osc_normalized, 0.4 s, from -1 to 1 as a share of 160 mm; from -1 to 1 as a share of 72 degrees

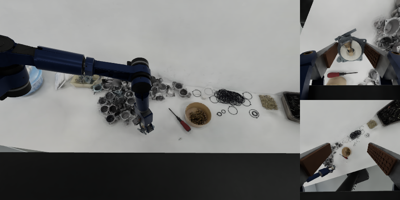R 254 -500 504, 57 7 -82, -50 -77 -41, 75. L 290 28 99, 0 0 -100, 84 55 0, 54. Base. Head 0 58. Camera 24 3 778, 52 0 -85, 0 -100 0

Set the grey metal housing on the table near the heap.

[0.000, 0.000, 0.000, 0.000, 0.000, 0.000, -0.98, 0.060, -0.035, -0.122, 0.000, 0.000, 0.000, 0.63, 0.000, 0.000, 0.000, 0.000, 0.000]
